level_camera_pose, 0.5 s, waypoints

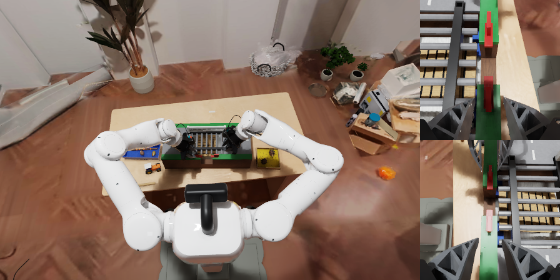R 48 1062 590, -50 86 0, 1 0 100, 28. L -107 1121 592, 50 87 -1, -1 -1 -100, 28. Camera 1273, -2 86 52, 100 2 0
R512765398450586500501500600028 L473780398550587499499499400028

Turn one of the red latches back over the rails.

R512766398450586500501500600028 L475783398550586500499500400028
